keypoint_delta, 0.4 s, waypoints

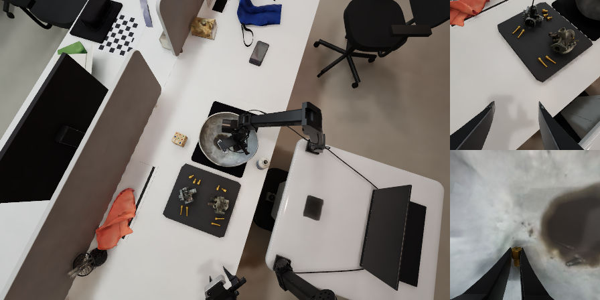R 64 944 201, -10 93 -35, -49 26 83, 14. L -20 798 -328, -38 74 55, 82 0 57, 60. Camera 967, 1 98 20, 100 -1 0

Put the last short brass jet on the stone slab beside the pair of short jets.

R501459491492506515505498491 L500500500503499503496499497
